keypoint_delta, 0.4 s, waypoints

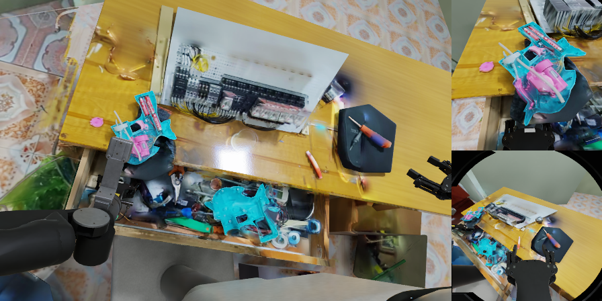R 589 444 154, -37 59 72, 90 3 44, 70. L -42 777 157, 10 83 55, 98 0 -18, 61. Camera 811, 28 91 31, 95 -30 0

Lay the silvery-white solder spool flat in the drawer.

L500500501509500498491500502
